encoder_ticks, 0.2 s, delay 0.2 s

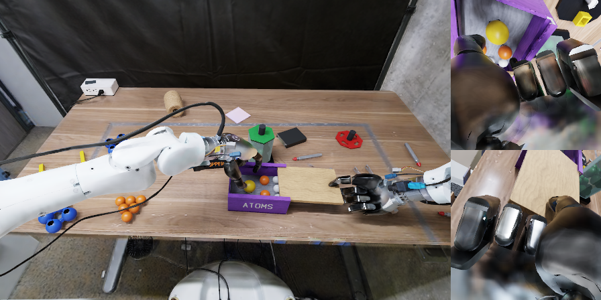R joints -69 -62 3 -99 85 -58 7, 421 -266 66, 27 95 -12, 3 12 99, 7, tips -16 -151 236, -17 -169 237, -3 -138 146, 20 -138 142, 36 -148 131. L joints 23 52 66 -122 37 11 -23, 433 -33 88, -6 -20 -98, 86 -51 5, 48, tips -33 139 231, -33 195 232, -6 148 137, 11 154 131, 27 162 117. Camera 30 23 631, 68 1 -73, 1 -100 -1
1267,1343,2082,926,3016,1388,2131,7,-16,-151,236,-17,-169,237,-3,-138,146,20,-138,142,36,-148,131,2307,2639,2803,661,2464,2177,1782,48,-33,139,231,-33,195,232,-6,148,137,11,154,131,27,162,117

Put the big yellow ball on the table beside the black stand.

1262,1327,2083,943,2999,1397,2167,0,-16,-151,236,-17,-169,237,-3,-138,146,20,-138,142,36,-148,131,2307,2639,2803,661,2464,2177,1782,51,-32,139,231,-33,195,232,-6,148,137,11,154,130,27,162,117
